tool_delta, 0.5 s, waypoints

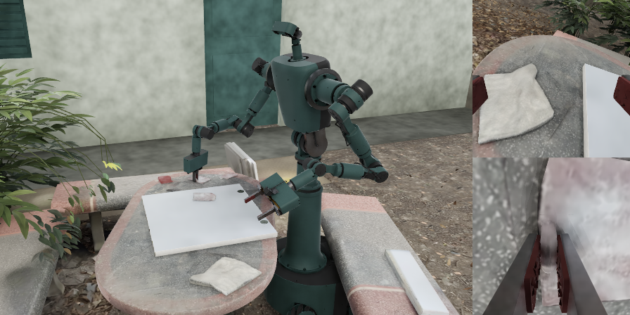R -215 882 2085, -7 99 9, 57 -4 82, 9. L 63 685 1357, -86 39 -33, -45 -27 85, 86. Camera 902, 0 34 94, 100 0 0

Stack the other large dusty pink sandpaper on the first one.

R488490351500500500491 L500500500500500500500
